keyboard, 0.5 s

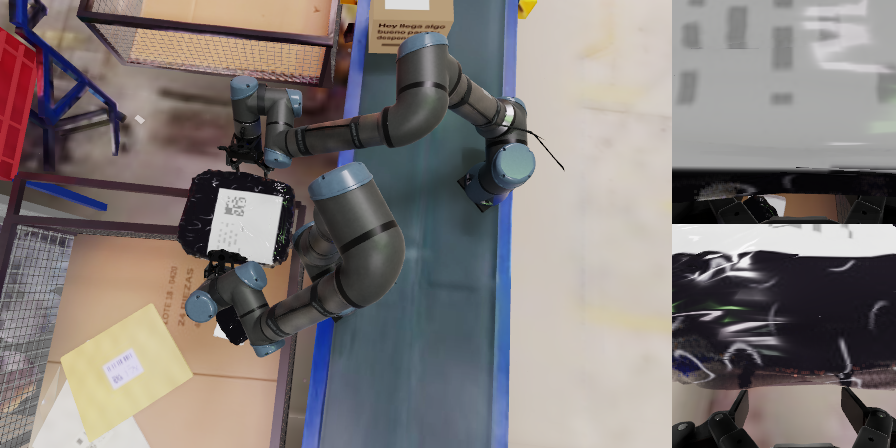R -271 1200 356, -8 80 -59, -99 0 13, 88. L -308 1214 78, 4 92 39, 99 0 -12, 87. Camera 1662, 0 99 17, 100 0 0

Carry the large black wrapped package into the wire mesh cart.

R> a15 f3 s24 q1 L> a10 f6 s24 i1 q1
